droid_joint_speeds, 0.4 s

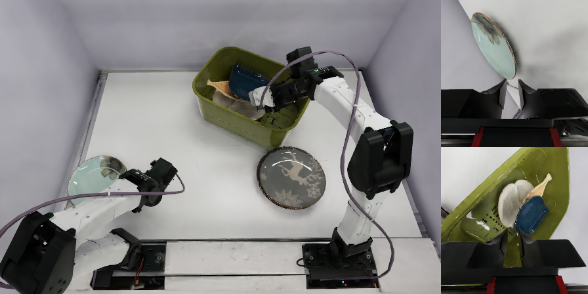R joints 16 110 98 -46 -32 -94, 457 -111 165, 27 63 -73, 79 29 54, 24. L joints -30 67 29 -49 -43 4, 165 345 59, 38 57 -73, -41 -61 -68, 28. Camera -108 43 854, 49 0 -87, -1 -100 0

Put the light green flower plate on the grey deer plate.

[-0.01, -0.05, 0.32, -0.03, -0.05, -0.08, 0.74, 0.00, 0.00, 0.00, 0.00, 0.00, 0.00, 0.70]
